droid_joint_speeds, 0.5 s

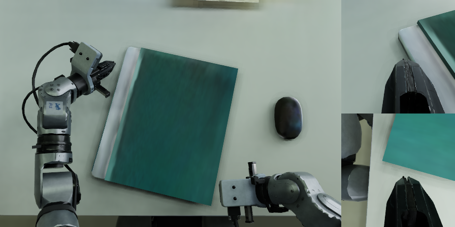R joints -1 -76 27 -48 17 29 45, 110 -109 50, -7 55 -83, 100 6 -4, 0. L joints -42 32 -1 33 -5 28 -46, 409 159 37, 64 -53 -55, -59 -80 8, 0. Camera 144 10 702, 21 0 -98, 1 -100 0

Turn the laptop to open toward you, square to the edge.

[-0.06, 0.08, 0.12, 0.05, -0.10, 0.00, 0.02, 1.00, 0.00, 0.00, 0.00, 0.00, 0.00, 0.00, 0.00, 1.00]
